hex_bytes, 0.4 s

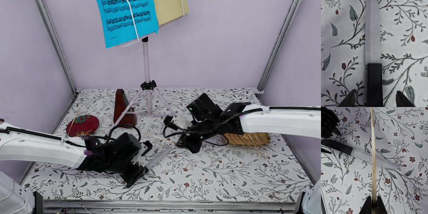R 62 533 415, -55 80 23, 40 2 92, 4. L -95 615 360, 36 87 34, 70 -1 -72, 51. Camera 663, -1 65 76, 100 2 0

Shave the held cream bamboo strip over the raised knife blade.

7FD8068037FC808825FFF7FA80B8AA8027F88056E8
